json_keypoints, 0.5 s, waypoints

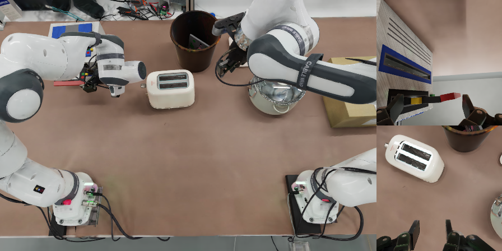R 363 -120 381, 6 20 -98, 52 -85 -14, 41. L 483 504 159, 19 87 -45, -97 22 1, 83. Camera -94 17 1061, 35 0 -94, -1 -100 -1
{"right": {"points": [355.0, -143.5, 498.9, 346.9, -94.3, 385.5, 378.2, -145.6, 377.3]}, "left": {"points": [460.0, 399.8, 213.3, 433.0, 515.6, 159.4, 533.2, 492.7, 158.1]}}

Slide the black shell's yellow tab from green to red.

{"right": {"points": [354.8, -143.3, 499.6, 346.2, -95.5, 385.8, 377.4, -145.9, 378.1]}, "left": {"points": [461.5, 398.7, 216.2, 433.4, 513.9, 161.7, 533.6, 492.9, 161.8]}}
